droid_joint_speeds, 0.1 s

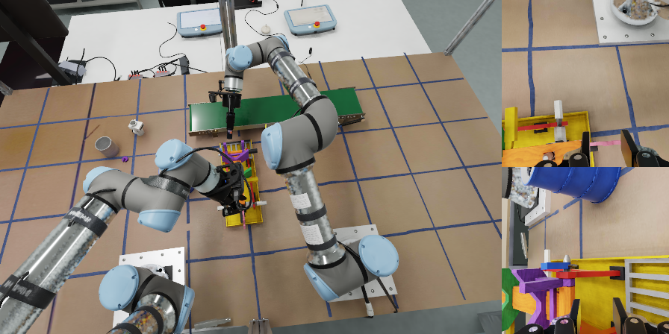R joints 106 -31 36 -44 -66 -80, 528 33 128, -79 18 -59, 60 2 -80, 32. L joints -116 -67 -127 -71 64 67, 195 5 260, -14 -47 -87, -99 8 12, 31. Camera -36 -11 1019, 42 -3 -91, -11 -99 -2

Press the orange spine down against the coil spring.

[0.00, 0.00, 0.00, 0.00, 0.00, 0.00, 0.63, -0.17, 0.03, -0.16, 0.24, 0.14, -0.20, 0.64]
